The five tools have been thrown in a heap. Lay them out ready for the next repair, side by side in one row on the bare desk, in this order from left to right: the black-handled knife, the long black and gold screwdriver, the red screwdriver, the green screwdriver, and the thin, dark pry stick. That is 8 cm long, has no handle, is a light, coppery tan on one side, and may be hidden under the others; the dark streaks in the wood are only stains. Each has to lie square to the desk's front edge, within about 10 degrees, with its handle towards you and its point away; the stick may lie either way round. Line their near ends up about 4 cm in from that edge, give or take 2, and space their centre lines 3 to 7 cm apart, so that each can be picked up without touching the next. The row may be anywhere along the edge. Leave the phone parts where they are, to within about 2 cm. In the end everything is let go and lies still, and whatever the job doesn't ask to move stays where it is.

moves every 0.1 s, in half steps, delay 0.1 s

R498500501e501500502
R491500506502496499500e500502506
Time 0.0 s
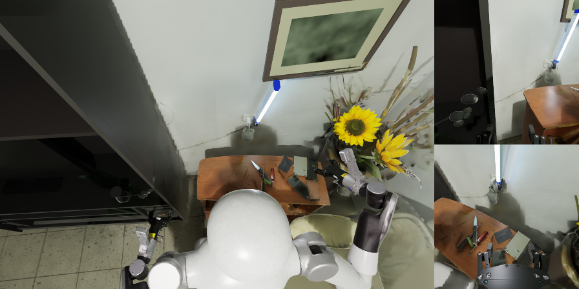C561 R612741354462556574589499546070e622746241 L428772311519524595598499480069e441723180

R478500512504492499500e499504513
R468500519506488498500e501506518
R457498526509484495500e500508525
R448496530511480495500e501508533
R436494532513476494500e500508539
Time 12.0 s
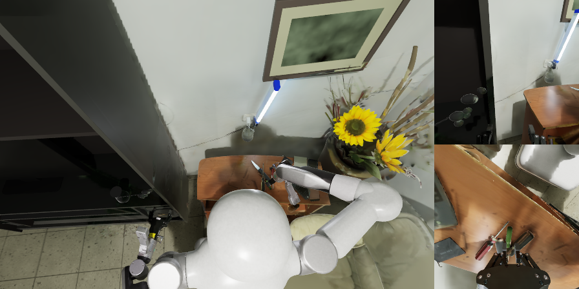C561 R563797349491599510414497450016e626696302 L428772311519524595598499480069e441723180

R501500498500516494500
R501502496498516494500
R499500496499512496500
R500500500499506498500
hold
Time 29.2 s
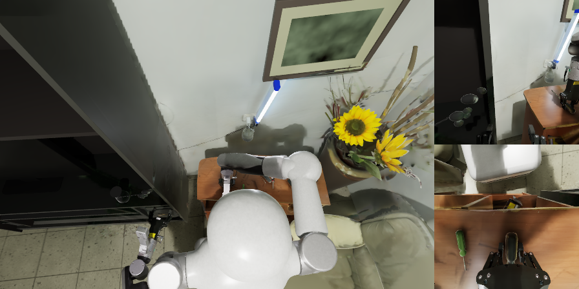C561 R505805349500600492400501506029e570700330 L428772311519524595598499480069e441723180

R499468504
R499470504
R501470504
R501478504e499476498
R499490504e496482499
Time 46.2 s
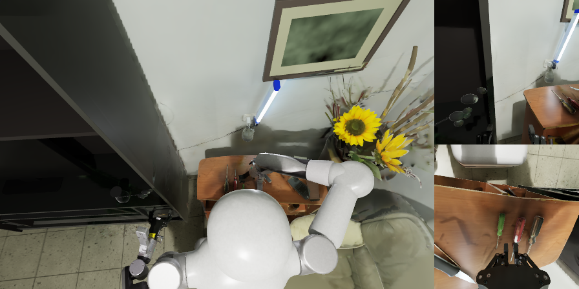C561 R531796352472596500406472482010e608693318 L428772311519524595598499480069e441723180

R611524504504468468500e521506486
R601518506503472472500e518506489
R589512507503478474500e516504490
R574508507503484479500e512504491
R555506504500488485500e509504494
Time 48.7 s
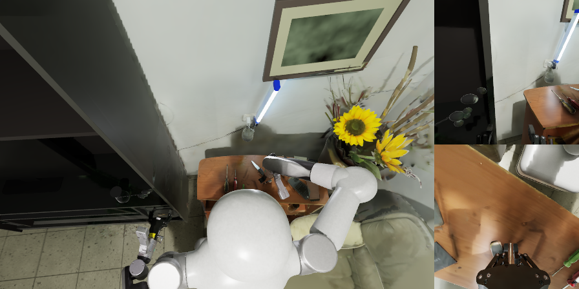C561 R559807354499600500411499455010e612698316 L428772311519524595598499480069e441723180

R501504504
R501506502
R502506501
R502506499499500498491
R502508499499500498492
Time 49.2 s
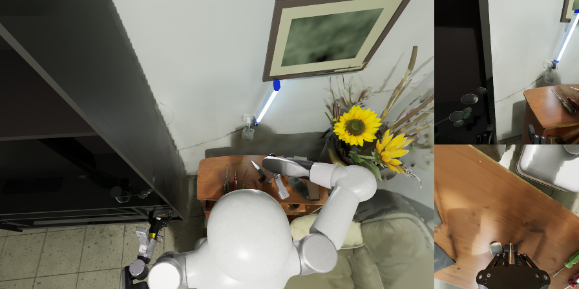C561 R559808355500600500411500455004e611697317 L428772311519524595598499480069e441723180

R499506498
R499504498
R499492496
R499480496
R500470500
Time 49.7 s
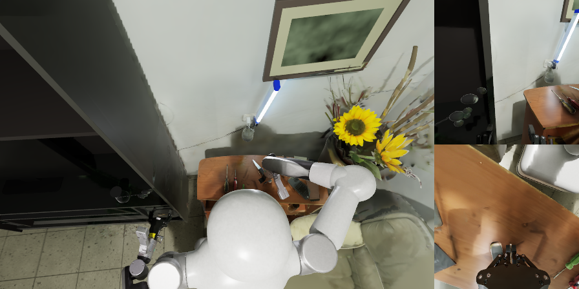C561 R559807354500600499411500455002e611696317 L428772311519524595598499480069e441723180

R499468504
R499468504
R499466502
R499466504
R499478504
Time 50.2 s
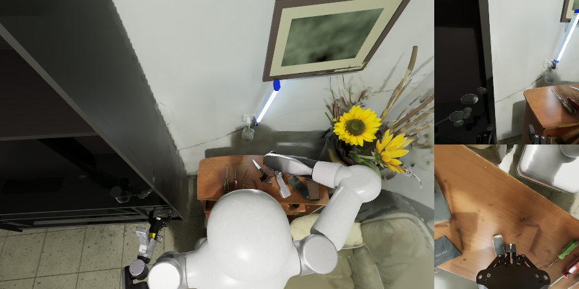C561 R559799354500600499411500455002e612693315 L428772311519524595598499480069e441723180

R499490504
R498496501
hold
hold
hold
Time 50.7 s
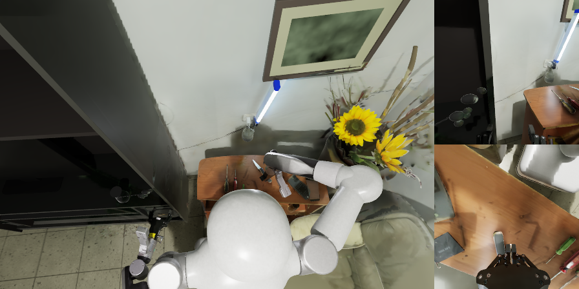C561 R559798355500600500411500455002e613692315 L428772311519524595598499480069e441723180

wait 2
R490502492500508500498
R482504486500516500498
R477506483500516500498
R477508483500516500498
R485506490500510500498
R484506488500510500498
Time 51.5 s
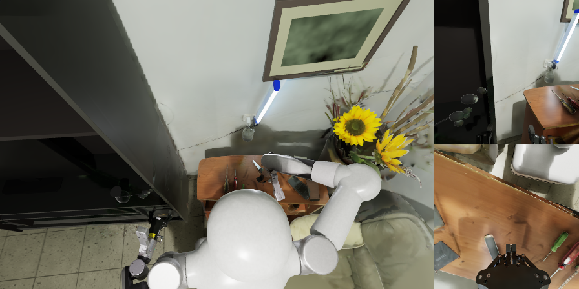C561 R554799352500600500405500467002e611692316 L428772311519524595598499480069e441723180

R481508482500514500498
R475508478500516500498
R476510480499516498498
R486506487500510500498
R484506486498510501498
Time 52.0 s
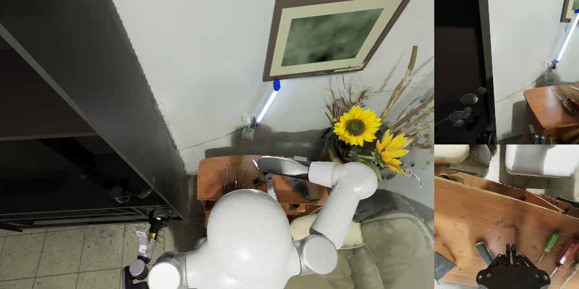C561 R549800348500600501402500480002e609692318 L428772311519524595598499480069e441723180

R481506484498516501498
R474508480500516500498
R474510480500516500498
R484508486500508500498
R486508485500510500498
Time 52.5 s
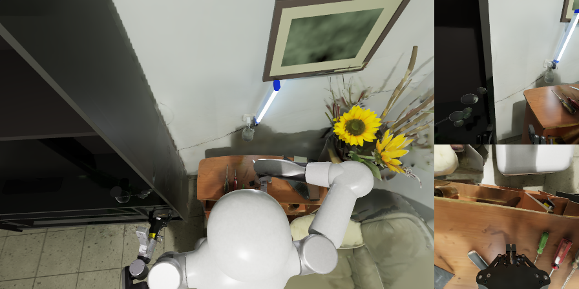C561 R545801345500600501400500493002e607694319 L428772311519524595598499480069e441723180

R481510484500518500498
R476512480498520501498
R481510484498514501498
R486516487500506500498
R489520490
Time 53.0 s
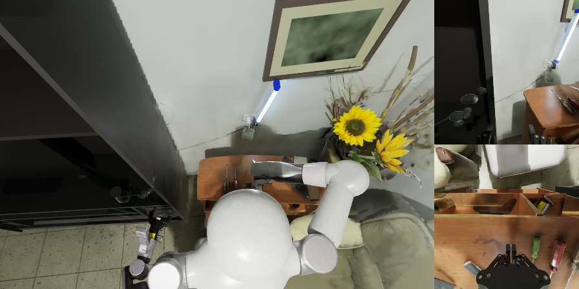C561 R541803342500600501400500507002e605695320 L428772311519524595598499480069e441723180

R494518491
R499514496
R499512498
R499512498
R499512498
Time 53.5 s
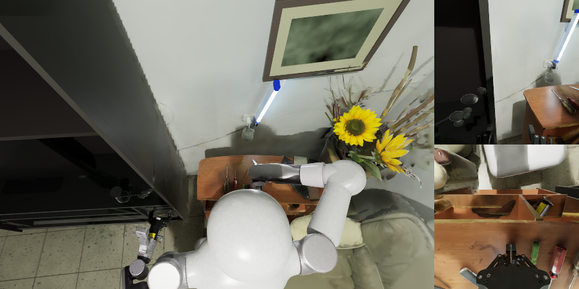C561 R540806341500600501400500506002e604697321 L428772311519524595598499480069e441723180

R500508500500500500514
R500506500500500500511
R500504500500500500508
hold
hold
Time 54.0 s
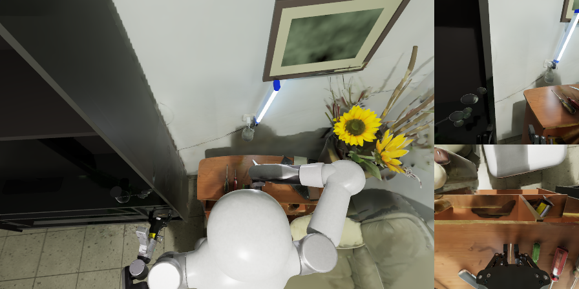C561 R540807341500600501400500506012e603697321 L428772311519524595598499480069e441723180

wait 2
R500496500
R500490500
R500478500498500501520
R501468502500500500520
R499466504502500499514
R499466502
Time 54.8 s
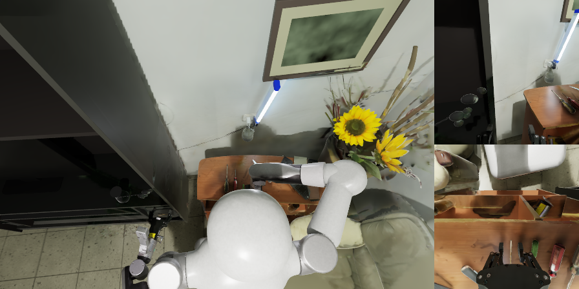C561 R540803340501600500400501506031e604696321 L428772311519524595598499480069e441723180

R499468504
R499480504
R499492502
hold
hold
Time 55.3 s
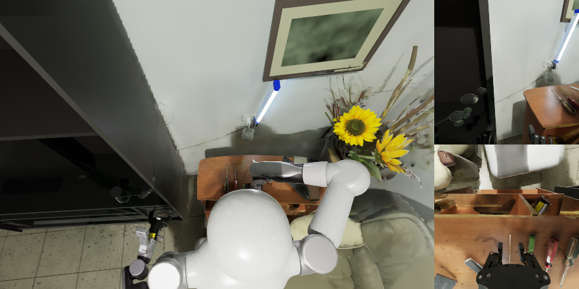C561 R540799341500600501400500506031e605694320 L428772311519524595598499480069e441723180

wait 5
R498500509501498502500e502500499
R491500529506488507500e502502499
R486500557513476511500e504502499
R486500572516468512500e504504499
R493500576514460513500e504506499
R507502571510456508500e505506497
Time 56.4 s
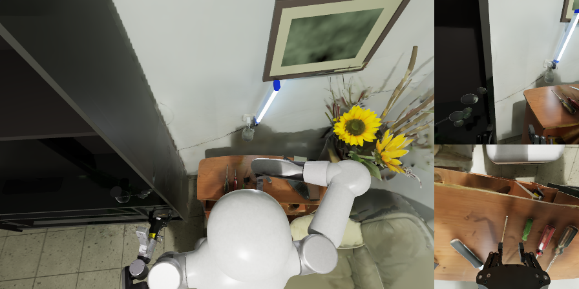C561 R536798354489599510402491480031e606694320 L428772311519524595598499480069e441723180

R529504561506456500500e505508497
R548506547500458494500e505508497
R567508534495464489500e505506497
R576508521491472484500e505506497
R577506510489480482500e504506499
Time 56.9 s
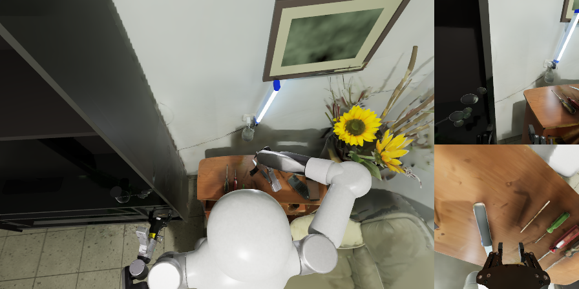C561 R549799366493600505416497446031e607695319 L428772311519524595598499480069e441723180

R563504504490486486500e504504499
R542502503494494491500e502502499
R518504499e500502500
R506504498
R501504498
